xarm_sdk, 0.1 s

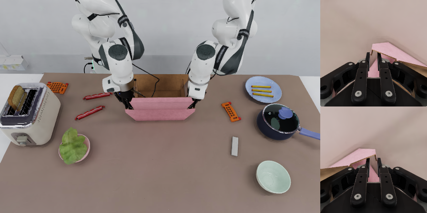R 474 -176 83, 0 1 -100, -50 -87 -1, 18. L 465 136 83, -1 0 -100, 55 -84 0, 18. Camera 1052 -32 900, -58 1 -81, 0 100 2
right.set_servo_cartesian([473.8, -175.8, 82.7, -179.6, 0.1, -29.9])
right.set_gripper_position(171)
left.set_servo_cartesian([465.0, 135.8, 83.4, -180.0, 0.5, 33.2])
left.set_gripper_position(175)

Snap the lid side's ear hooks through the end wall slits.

right.set_servo_cartesian([473.1, -179.7, 87.0, -180.2, -0.1, -29.7])
right.set_gripper_position(172)
left.set_servo_cartesian([463.2, 138.9, 87.4, -179.7, 0.1, 33.2])
left.set_gripper_position(172)
